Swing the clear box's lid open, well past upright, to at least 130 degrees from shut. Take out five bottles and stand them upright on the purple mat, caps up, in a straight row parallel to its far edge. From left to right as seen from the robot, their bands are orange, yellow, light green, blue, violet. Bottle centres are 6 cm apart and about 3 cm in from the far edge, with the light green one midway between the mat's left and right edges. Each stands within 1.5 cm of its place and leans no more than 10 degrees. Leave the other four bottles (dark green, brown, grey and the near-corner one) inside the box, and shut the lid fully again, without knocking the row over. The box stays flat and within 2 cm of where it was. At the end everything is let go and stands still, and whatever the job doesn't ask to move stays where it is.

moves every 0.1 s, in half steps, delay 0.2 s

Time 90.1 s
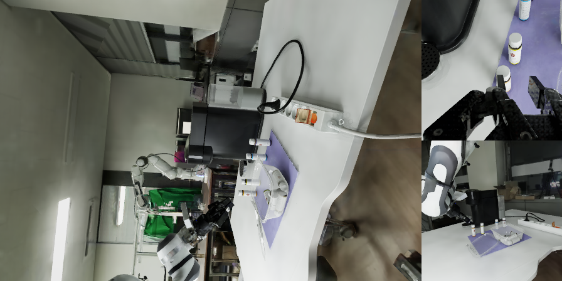C507 R273549321540577550563517424035e335453218

R601470461468582554500
R605476461474584554500
R605480465478584557500
R607484465482584557500
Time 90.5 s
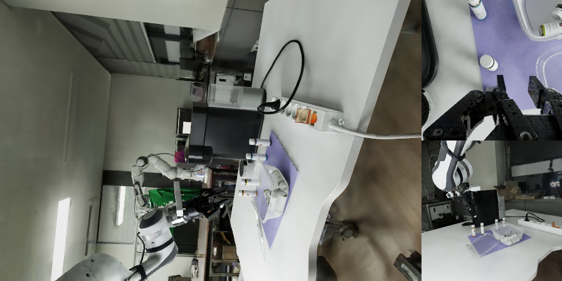C507 R286544321529593522520517403035e345440225

R607486463482586557500
R603492463484584559500
R597494462486584561500
R589504462488582561500
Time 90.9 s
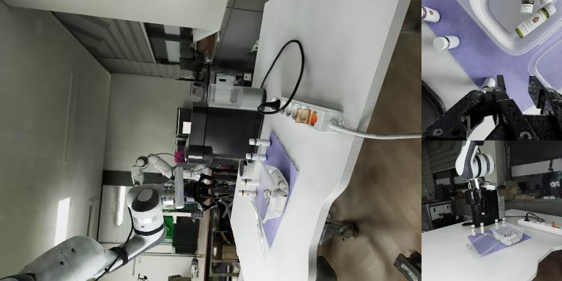C507 R300543322505600506472508404035e358428228

R581512461488580563500
R569528463488576565500
R560542466490570565500
R550558471492558560500
